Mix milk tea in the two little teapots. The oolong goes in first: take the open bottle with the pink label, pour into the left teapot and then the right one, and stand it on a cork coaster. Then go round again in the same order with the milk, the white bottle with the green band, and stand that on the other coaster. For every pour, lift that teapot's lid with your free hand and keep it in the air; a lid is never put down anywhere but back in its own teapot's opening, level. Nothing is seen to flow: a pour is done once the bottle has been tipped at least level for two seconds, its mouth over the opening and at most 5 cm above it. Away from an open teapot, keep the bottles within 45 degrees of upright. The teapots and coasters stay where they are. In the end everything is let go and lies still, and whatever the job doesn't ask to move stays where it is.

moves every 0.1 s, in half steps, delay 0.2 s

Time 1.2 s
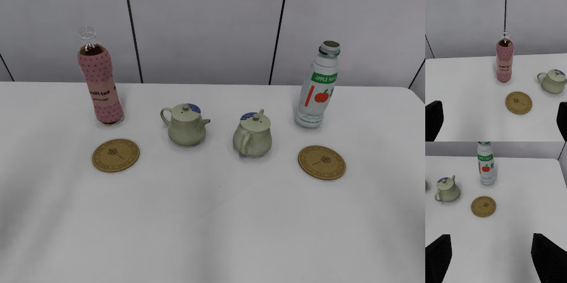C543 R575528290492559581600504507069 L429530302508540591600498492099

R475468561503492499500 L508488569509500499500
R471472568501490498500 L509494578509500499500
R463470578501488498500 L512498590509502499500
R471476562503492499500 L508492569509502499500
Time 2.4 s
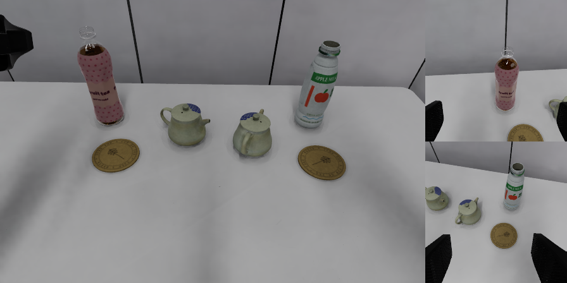C543 R558520322480562575597503524069 L432538338508537592600499492099

R459502557503492499500 L513522558509502499500
R454502560504490500500 L515528563510502497500
R446504570504490500500 L518540571510502497500
R460502556503492499500 L516528555509502499500
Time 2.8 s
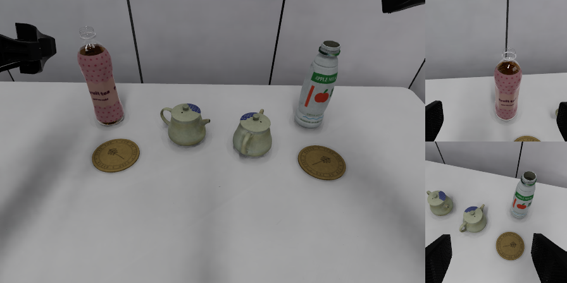C543 R552522332477564573596503527069 L433545348508536593600499492099

R457506552503492499500 L515530551509502499500
R451510557503490499500 L515538551509502499500
R441516566503490499500 L517550558509502499500
R455512552502492501500 L516536544507502498500
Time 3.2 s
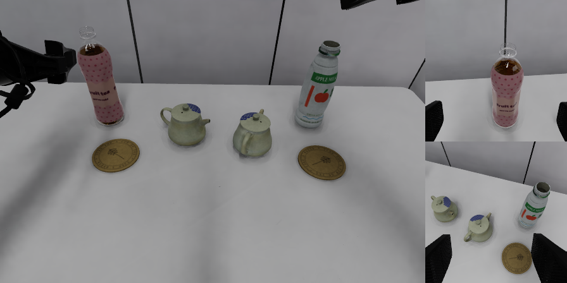C543 R545524341474565572595503532069 L435553357508534594600499491099

R452514548504492501500 L517538540509502499500
R447518551504490500500 L519546541510504497500
R438524558504490500500 L519558546510504497500
R454516543503492499500 L515540533508502496500
